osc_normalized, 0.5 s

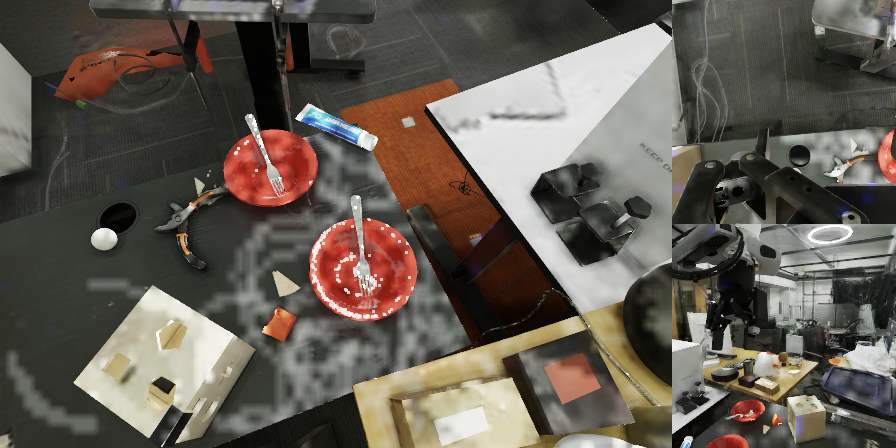R 364 -187 519, -25 -23 -94, -24 95 -17, 88. Camera 834 207 624, -45 0 -89, -2 100 0

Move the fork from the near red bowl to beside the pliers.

[0.179, 0.486, -0.955, 0.046, 0.003, 0.167, -1.00]
